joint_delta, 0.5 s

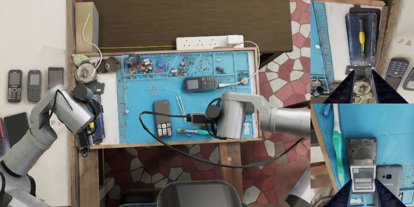R joints -71 -57 85 -115 -67 73 -97, 288 -179 37, -1 -1 -100, 100 -6 -1, 40. L joints -32 57 -23 -117 61 102 -143, 330 260 109, 0 0 -100, -11 99 0, 32. Camera 225 52 1417, 9 -1 -100, -4 -100 0

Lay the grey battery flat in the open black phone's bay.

R512501502507510493515460 L500500500500500500500501
